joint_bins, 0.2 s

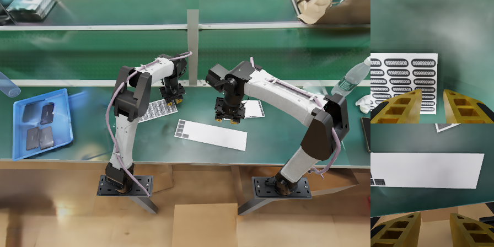R joints 45 95 84 -77 0 57, 212 -85 158, 1 1 -100, -20 -98 -2, 30. L joints -23 129 99 -61 1 -43, 388 128 21, -2 0 -100, 34 -94 -1, 23. Camera -187 46 847, 49 3 -87, 2 -100 -2

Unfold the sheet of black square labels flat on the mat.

128 128 128 128 128 128 83 128 128 128 128 128 128 64
